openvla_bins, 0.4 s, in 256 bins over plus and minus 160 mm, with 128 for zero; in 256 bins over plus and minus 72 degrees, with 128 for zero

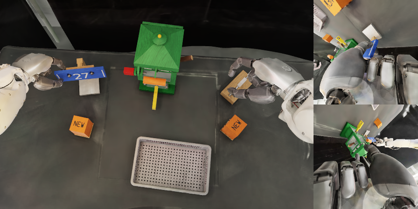R 192 -56 725, -60 14 79, -13 96 -26, 30, tips -48 -74 198, -46 -112 198, -25 -77 96, -5 -80 91, 13 -87 82. L -301 -87 909, 33 24 91, -13 -95 30, 8, tips -40 86 191, -40 102 191, -25 77 98, -4 79 93, 14 85 83. Camera 950, 0 -30 -95

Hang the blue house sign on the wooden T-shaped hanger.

128 128 128 128 128 128 85 128 128 128 128 128 128 128 128 128 128 128 128 128 128 128 129 129 132 128 128 128 0 128 128 128 128 128 128 128 128 128 128 128 128 128 128 128
